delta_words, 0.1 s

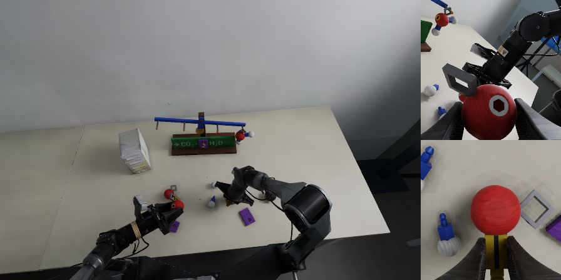R 56 924 318, -20 98 -5, 88 15 -46, 19. L -140 768 239, 83 18 54, 53 -57 -63, 45. Camera 983, -2 83 56, 100 3 0

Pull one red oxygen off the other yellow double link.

R right 10 up 7 away 13 tipaway 9 ccw 7 tipright 6 close 19 L down 3 near 4 cw 1 close 45
